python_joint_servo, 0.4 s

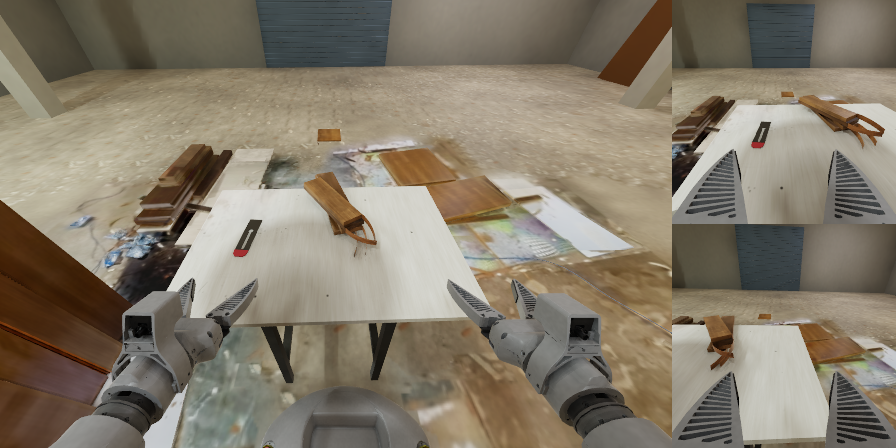R joints -127 4 9 -163 5 -16 6, 347 -272 198, 93 -2 -36, -1 -100 3, 119. L joints 128 -3 -9 -164 -6 17 -6, 346 257 203, 93 -1 -36, -1 -100 0, 119. Base. Camera 55 24 629, 75 1 -67, 0 -100 -1
right.servo_j([-2.219, 0.064, 0.161, -2.838, 0.079, -0.284, 0.098])
right.gripper.move(0.119)
left.servo_j([2.234, -0.045, -0.150, -2.861, -0.101, 0.296, -0.097])
left.gripper.move(0.119)
base.move(0.000, 0.000, 0.000)

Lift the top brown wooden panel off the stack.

base.move(0.019, -0.001, 0.012)
